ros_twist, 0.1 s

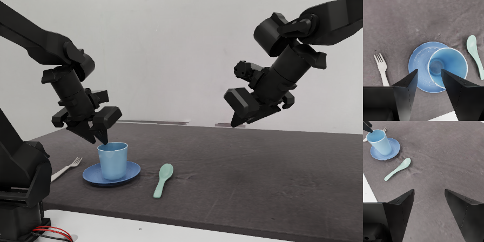R 245 -75 167, 40 50 -77, 79 -62 1, 52. L 237 288 102, 39 -19 -90, -27 -96 8, 39. Camera -333 -52 289, 96 20 -21, 20 -98 0

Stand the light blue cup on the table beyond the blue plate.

right_twist: {linear: {x: 0.000, y: 0.000, z: 0.000}, angular: {x: 0.00, y: 0.00, z: 0.00}}
right_gripper: {position: 0.052}
left_twist: {linear: {x: 0.019, y: -0.010, z: -0.051}, angular: {x: 0.00, y: 0.00, z: 0.00}}
left_gripper: {position: 0.034}
